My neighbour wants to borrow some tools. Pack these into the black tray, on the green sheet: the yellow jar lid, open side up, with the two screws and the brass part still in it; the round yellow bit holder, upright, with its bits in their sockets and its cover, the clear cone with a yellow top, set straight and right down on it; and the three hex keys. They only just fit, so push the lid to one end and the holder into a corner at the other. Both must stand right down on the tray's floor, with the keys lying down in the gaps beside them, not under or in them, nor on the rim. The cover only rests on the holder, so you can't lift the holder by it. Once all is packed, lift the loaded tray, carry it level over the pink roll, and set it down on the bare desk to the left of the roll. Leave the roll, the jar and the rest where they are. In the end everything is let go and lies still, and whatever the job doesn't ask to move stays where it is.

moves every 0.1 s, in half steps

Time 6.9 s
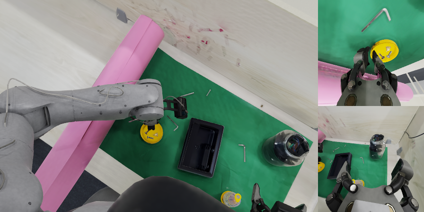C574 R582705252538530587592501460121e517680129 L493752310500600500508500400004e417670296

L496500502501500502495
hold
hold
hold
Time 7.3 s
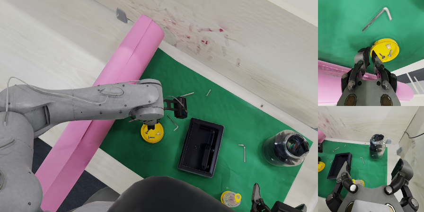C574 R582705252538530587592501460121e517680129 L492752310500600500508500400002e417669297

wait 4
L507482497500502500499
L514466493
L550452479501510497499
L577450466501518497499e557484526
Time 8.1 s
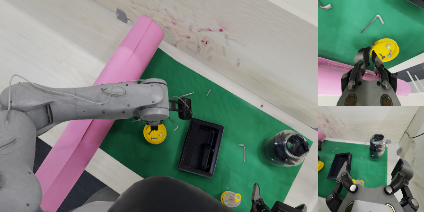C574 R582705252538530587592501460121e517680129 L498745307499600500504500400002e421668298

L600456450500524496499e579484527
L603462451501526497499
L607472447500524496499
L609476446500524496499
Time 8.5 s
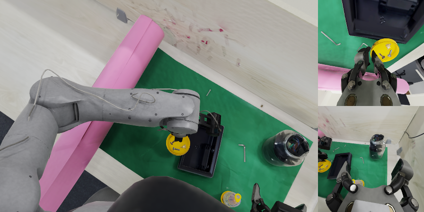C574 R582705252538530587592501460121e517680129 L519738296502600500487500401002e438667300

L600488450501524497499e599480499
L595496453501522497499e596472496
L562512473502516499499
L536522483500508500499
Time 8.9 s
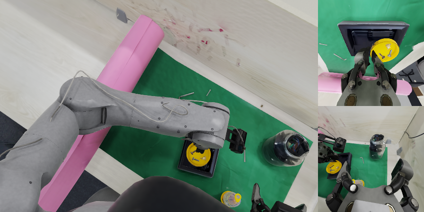C574 R582705252538530587592501460121e517680129 L534739288503600499474500403002e454664299

L513518494
L505506496e507488506
Le503488507
hold
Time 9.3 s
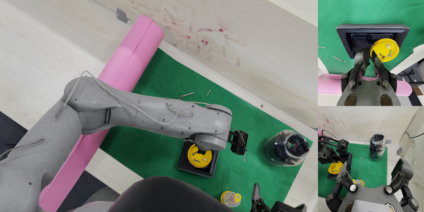C574 R582705252538530587592501460121e517680129 L535740288503600499474500403002e456663299

hold
hold
L502516499
L503530501
L499530498
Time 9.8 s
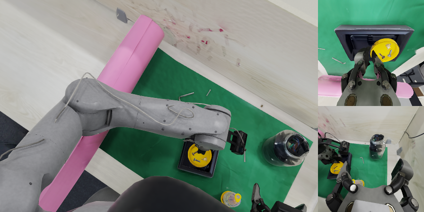C574 R582705252538530587592501460121e517680129 L535744288503600499474500403002e457664298

L499524498e507488506
L501522497e509482509
L499516503
L500514500
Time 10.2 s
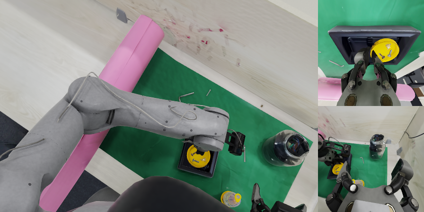C574 R582705252538530587592501460121e517680129 L535748288503600499474500403002e458662299

L502514499
L501514497
L500510496e504488505
L500508491e505486506
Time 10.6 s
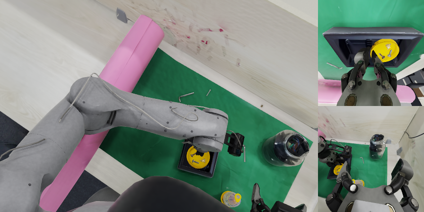C574 R582705252538530587592501460121e517680129 L535750288503600499474500403002e459662298

L500504496502502499514
L501500497499500498511
L501500497500500500508
hold
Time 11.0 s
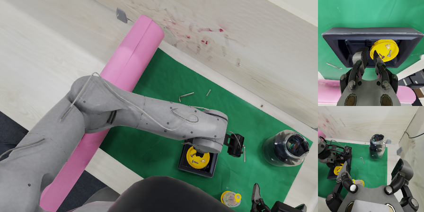C574 R582705252538530587592501460121e517680129 L535751287503600499474500404012e459661299

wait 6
L498476501
L497452504500502500500
L483430524499514498500
L463420540500524500500
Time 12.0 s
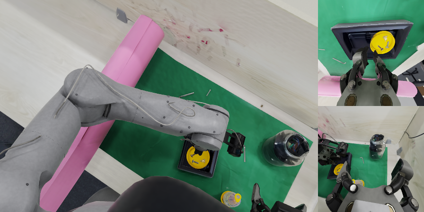C574 R582705252538530587592501460121e517680129 L532741289502600499467500406012e455657303

L436458570503540501500e442444545
L421498584503552501500e432452539
L408534590504550505500
L417548582504546503500
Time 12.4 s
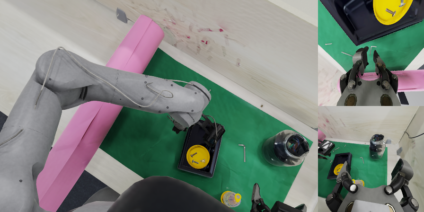C574 R582705252538530587592501460121e517680129 L517741305502600500435501424012e444649309

L444552551502528504500
L465550530502512504500
L487528506498506501500
L494510501
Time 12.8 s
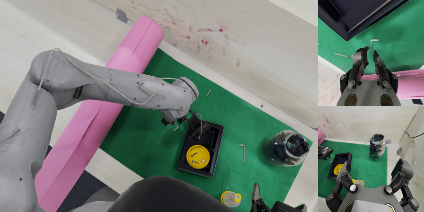C574 R582705252538530587592501460121e517680129 L511748310500600500428500431012e440650309

L500502500
hold
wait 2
L501508497
L501516497
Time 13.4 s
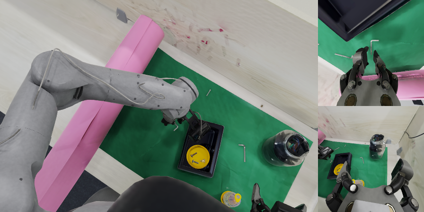C574 R582705252538530587592501460121e517680129 L511749310500600500428500431012e441651309

L499518498
L498516501
L500514500
L499514498
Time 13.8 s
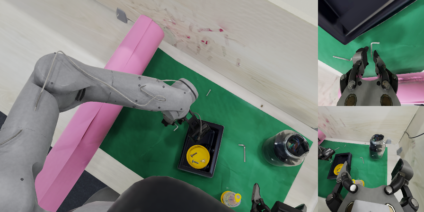C574 R582705252538530587592501460121e517680129 L512752310500600500428500431012e441652309

L499516498
L497510499500500500488e507494501
L497504499500500500488e506492504
L496502500
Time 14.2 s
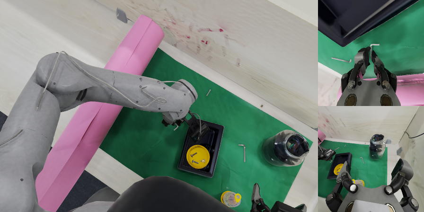C574 R582705252538530587592501460121e517680129 L511754310501600500428501431002e442652309

hold
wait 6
L501480497501504502499
L505460496501506502499
L526438490501528497499
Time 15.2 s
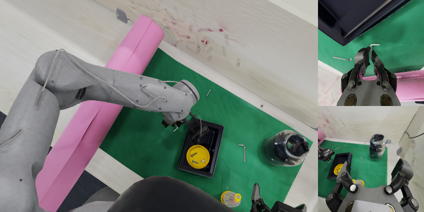C574 R582705252538530587592501460121e517680129 L512749308499600500424499435002e443649309

L541428483501548497499
L553444477501560497499
L556462473501566497499
L554478470501564497499e577430499
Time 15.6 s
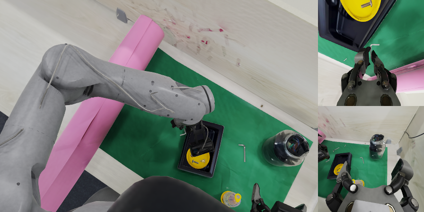C574 R582705252538530587592501460121e517680129 L521740301500600498404500474002e451643310

L552484475502564499499
L548494484507566501499
L547502482504566500499
L534516484503546501499e564472472
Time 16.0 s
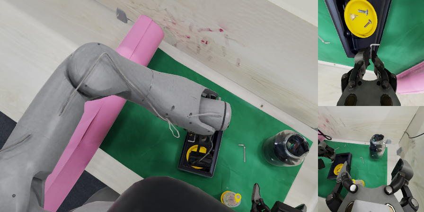C574 R582705252538530587592501460121e517680129 L530741295500600498402501519002e466633307

L522526494502524499499e553478472
L508516503503510501499
L502502508
L504496505
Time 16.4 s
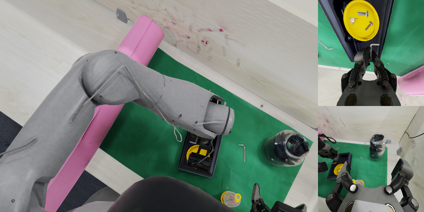C574 R582705252538530587592501460121e517680129 L532744295500600499403500526002e472630304

L504496503
L504498503
L504498503
L503498501
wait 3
L500514500
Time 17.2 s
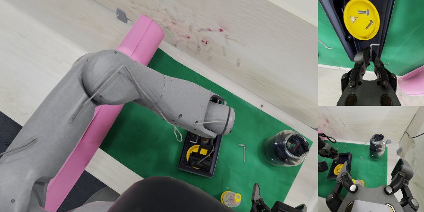C574 R582705252538530587592501460121e517680129 L532744296500600500403500526002e472630303

L500526500
L497528499
L497522499e524492484
L500520500e527484483
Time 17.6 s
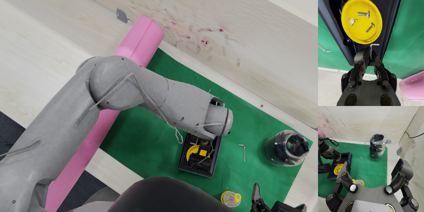C574 R582705252538530587592501460121e517680129 L533748295501600499403501526002e474632302

L496516506503502501499
L496514506
L498514501
L499512498e516494488
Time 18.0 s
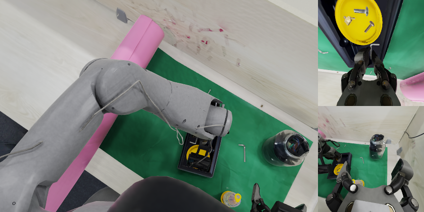C574 R582705252538530587592501460121e517680129 L532751295501600499404501526002e476632300

L496510500e516490488
L492508506
L494506505501500502514
L498502501500500500508
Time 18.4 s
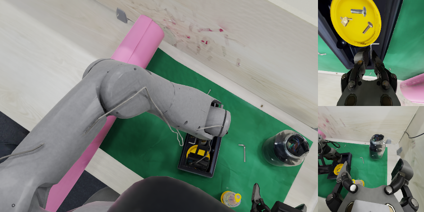C574 R582705252538530587592501460121e517680129 L532752296500600500404500527007e478631299

hold
hold
hold
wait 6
R498512510492498502490 L498478501
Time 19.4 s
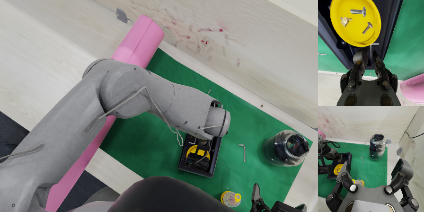C574 R582706252538532587592501460120e518681130 L531752296500600500404500527009e478629299

R494526520481496502490 L496456502500502500500
R489544543469490504472 L481424525500514500500
R486560560456486505477 L461404543500524500500
R486566573450484506460 L433418574504534498500
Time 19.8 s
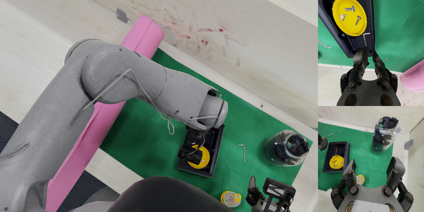C574 R579718259530557576594495467087e527690140 L526737301501600499408501539009e472616303

R484570583445482506471 L417442586502542499500
R485576585445482506460 L401468594502546504500
R486576586445482506471 L401482598504546503500
R487576579450484506464 L402498593504544503500
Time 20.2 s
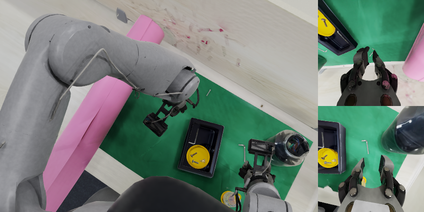C574 R576737273518586549598490482038e541699167 L507731319501600500427501568008e462605306

R488570572459486506477 L406506587503542501500
R493556545473490504483 L435518560501528502500
R496542529487494502493 L461528539502512504500
R499522512494498501500 L486520513
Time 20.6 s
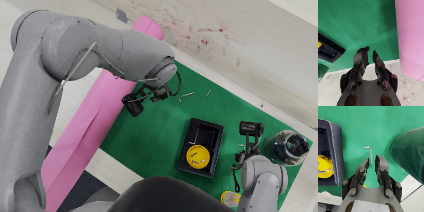C574 R574748281513593534599490489016e546699183 L496735330500600500440500580008e457606308

R498506505 L493508503e494510505
Le493504503
hold
hold
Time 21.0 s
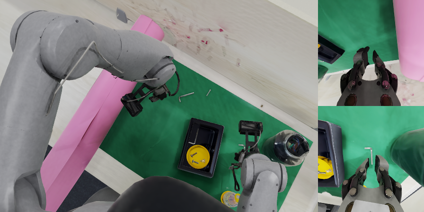C574 R574748282513593534599491489016e546699184 L496735330500600500440500580008e456607309

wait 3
R500508500
R500516500
R500518500
R500516500
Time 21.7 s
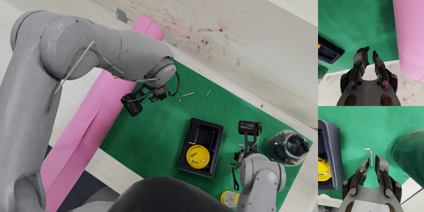C574 R574750282513593534599490490016e546699184 L496735330500600500441500580008e456607309

R500516500
R499518498
R499514498
R499508498500500500484
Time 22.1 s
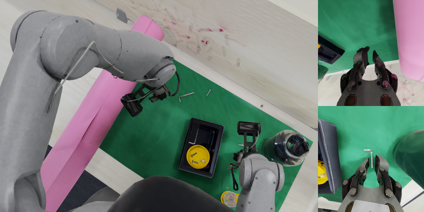C574 R575752282513593534599490490011e546699184 L496735330500600500441500580008e456607309

R499504498500500500484
R499502498500500500494
hold
hold
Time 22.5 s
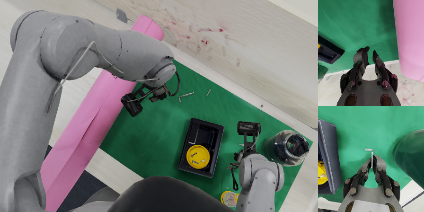C574 R575753282513593534599490490003e546699184 L496735330500600500441500580008e456607309

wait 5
R500482500
R500462500
R484438512504502503498
R470426521504504505498
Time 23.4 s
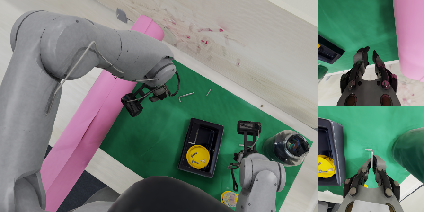C574 R572746282512594532599491489003e544699186 L496735330500600500441500580008e456607309

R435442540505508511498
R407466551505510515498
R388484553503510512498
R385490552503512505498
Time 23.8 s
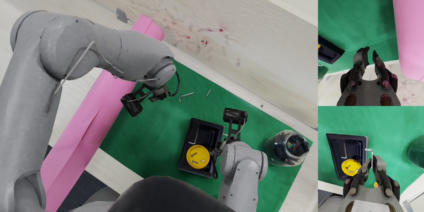C574 R555740290508594533598498480003e536698193 L496735330500600500441500580008e456607309

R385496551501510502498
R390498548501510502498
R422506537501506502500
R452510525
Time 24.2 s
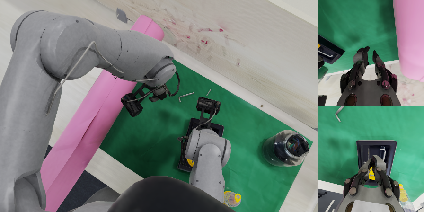C574 R536742297509594533597500474000e526696199 L496735330500600500441500580008e456607309

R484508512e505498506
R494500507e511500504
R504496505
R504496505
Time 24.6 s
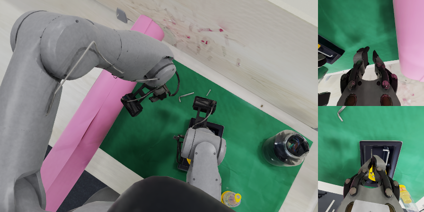C574 R534743298509594533597500474000e527696199 L496735330500600500441500580008e456607309

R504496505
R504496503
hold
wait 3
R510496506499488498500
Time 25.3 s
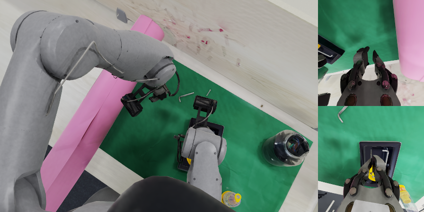C574 R535742299509594533597499476000e528696200 L496735330500600500441500580008e456607309

R519492511496474495500
R534488515491454491514
R542486518490440489506
R550484516490438489505
